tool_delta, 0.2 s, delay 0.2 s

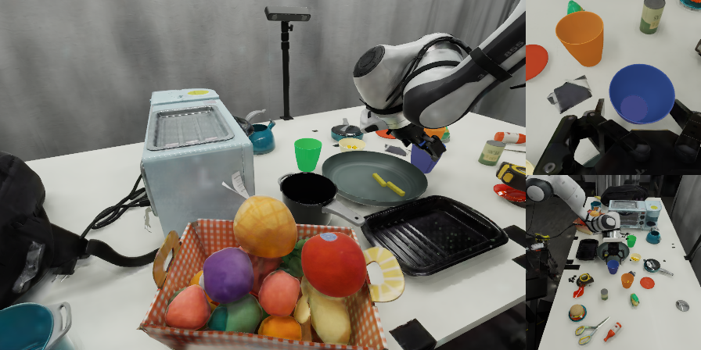R 421 327 630, 64 72 26, 35 2 -93, 87. Camera 386, -2 52 85, 100 4 0

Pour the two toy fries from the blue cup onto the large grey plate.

R530505415499502498501
